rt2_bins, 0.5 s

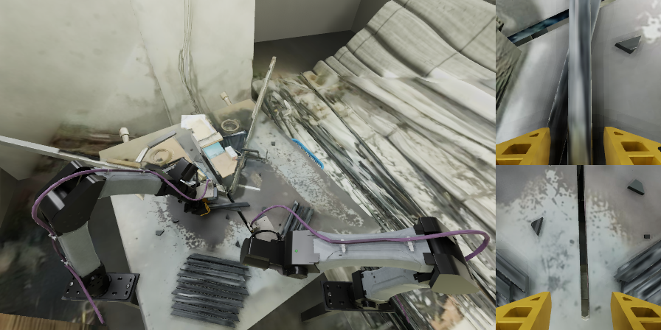R 107 -108 123, 49 20 -85, 52 -85 10, 37. L 288 105 27, 6 -56 -83, -99 -12 0, 33. Camera -128 -54 804, 62 1 -78, 3 -100 1

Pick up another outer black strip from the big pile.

0 128 128 128 127 128 129 151 128 128 128 128 128 128 166
